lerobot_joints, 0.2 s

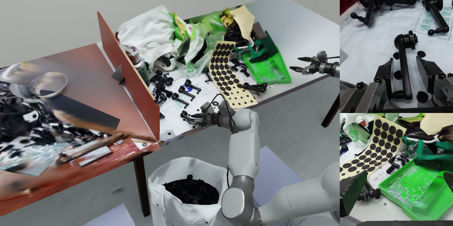R joints -76 51 54 118 44 -34 -13, 546 -346 156, 94 23 -25, 23 -97 -3, 100. L joints 22 -56 24 -99 -80 20 -70, 661 209 16, 81 22 -55, 26 -97 0, 31. Camera 17 812 972, 55 -42 -72, -60 -80 0
{"right_j1.pos": -75.8, "right_j2.pos": 50.8, "right_j3.pos": 54.1, "right_j4.pos": 118.2, "right_j5.pos": 43.9, "right_j6.pos": -34.4, "right_j7.pos": -13.4, "right_grip.pos": 100, "left_j1.pos": 21.7, "left_j2.pos": -55.6, "left_j3.pos": 23.6, "left_j4.pos": -99.0, "left_j5.pos": -80.1, "left_j6.pos": 19.6, "left_j7.pos": -69.5, "left_grip.pos": 31}

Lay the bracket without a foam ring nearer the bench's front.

{"right_j1.pos": -75.8, "right_j2.pos": 50.8, "right_j3.pos": 54.1, "right_j4.pos": 118.2, "right_j5.pos": 43.9, "right_j6.pos": -34.4, "right_j7.pos": -13.4, "right_grip.pos": 100, "left_j1.pos": 21.6, "left_j2.pos": -55.3, "left_j3.pos": 23.2, "left_j4.pos": -100.1, "left_j5.pos": -80.7, "left_j6.pos": 20.4, "left_j7.pos": -70.1, "left_grip.pos": 37}
